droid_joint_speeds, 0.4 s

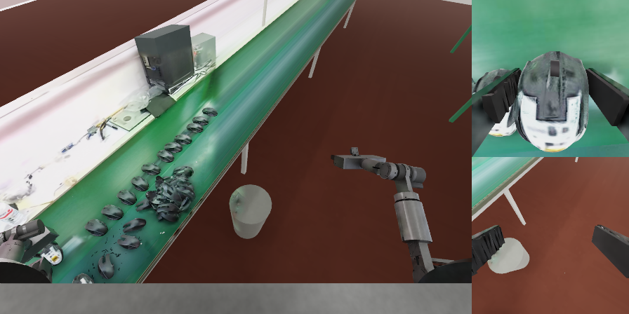R joints 106 -70 -70 -78 12 53 -10, 699 -505 337, 73 0 -69, 1 -100 0, 96. L joints 78 69 -138 -43 8 49 -23, 366 869 58, 16 20 -97, 79 -61 0, 63. Torso joints 408. Base. Camera 63 2 1153, 61 -1 -79, 0 -100 1

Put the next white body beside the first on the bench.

[0.00, 0.00, 0.00, 0.00, 0.00, 0.00, 0.00, 0.01, 0.39, 0.38, -0.02, -1.04, -0.06, 0.52, -0.05, 0.38, 0.000, 0.000, 0.000, 0.000]
